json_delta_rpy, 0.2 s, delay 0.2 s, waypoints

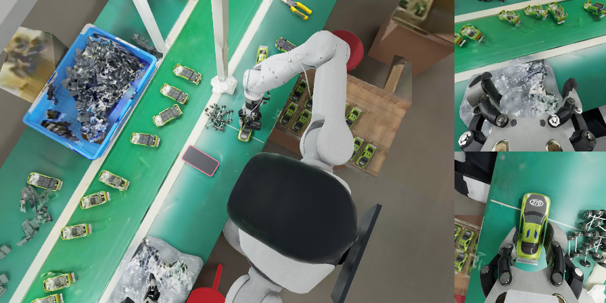R 254 -307 35, -17 54 -82, 95 32 1, 51. L 329 467 209, 77 -24 -59, -27 -96 3, 120. Camera 196 13 1253, 7 -14 -99, -89 -46 0

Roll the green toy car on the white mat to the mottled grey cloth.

{"right": {"position": {"x": -23.8, "y": 111.5, "z": 0.0}, "rotation": {"roll": 0.0, "pitch": 0.6, "yaw": -5.6}, "grip": 0.37}, "left": {"position": {"x": -0.7, "y": 0.8, "z": 0.0}}}
